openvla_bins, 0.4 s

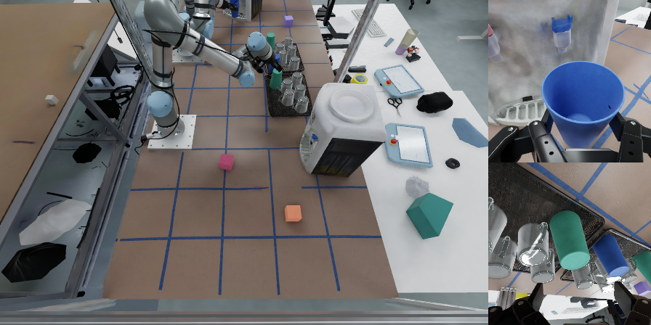R 183 -575 1240, 42 -7 91, -61 -76 22, 87. L -79 -1225 1664, 60 -29 74, 72 61 -34, 69. Camera 1004, -2 -48 -88

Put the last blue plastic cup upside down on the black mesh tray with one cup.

125 130 120 153 142 127 255 123 130 110 128 128 128 85
